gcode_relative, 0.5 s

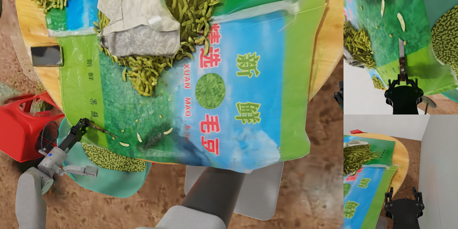R 467 -339 151, 79 20 -57, 27 -96 3, 70. L 233 484 31, 60 -16 -78, -69 40 -61, 19. Camera 524 -177 850, -23 35 -91, 5 -93 -37

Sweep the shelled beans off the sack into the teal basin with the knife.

T2 G91 G1 X-45.7 Y17.9 Z-0.8 A0.0 B0.0 C0.0 S0.0
